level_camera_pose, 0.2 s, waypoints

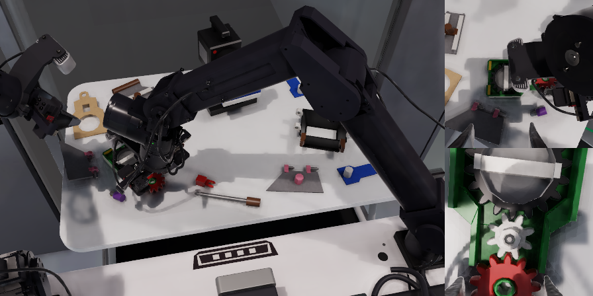R -135 680 505, -21 96 18, 66 1 75, 53. L -256 498 501, 47 77 43, 67 0 -74, 42. Camera 698, 0 76 65, 100 0 0
R466670376479596518566501575053 L436624375547577543567500426042

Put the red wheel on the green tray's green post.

R467667376477596518565501576066 L436624375547577543567500426041
